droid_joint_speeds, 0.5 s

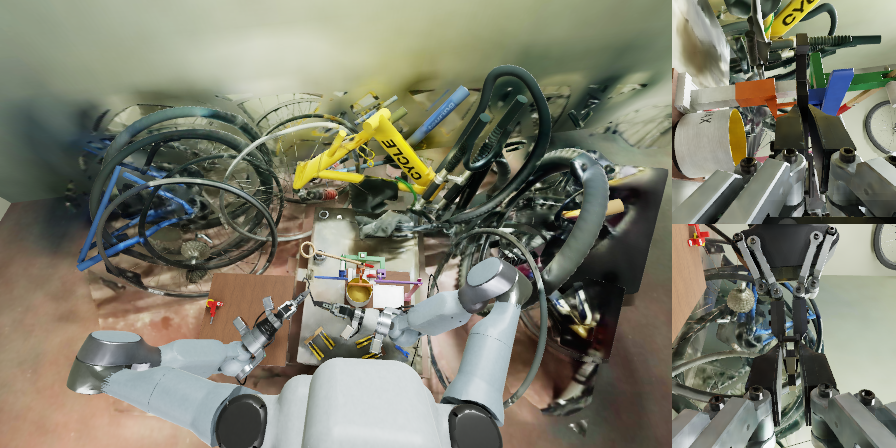R joints -157 -65 58 111 -16 -25 62, 307 122 171, 25 96 8, -10 -6 99, 12. L joints 154 14 -48 -119 -147 -24 62, 342 151 176, 72 -70 3, -10 -6 99, 6. Camera 79 34 1187, 46 3 -89, 5 -100 -1

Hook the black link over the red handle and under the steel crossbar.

[0.00, 0.00, 0.00, 0.00, 0.00, 0.00, -0.01, 1.00, -0.02, -0.01, 0.01, -0.01, 0.00, 0.02, -0.02, 0.82]
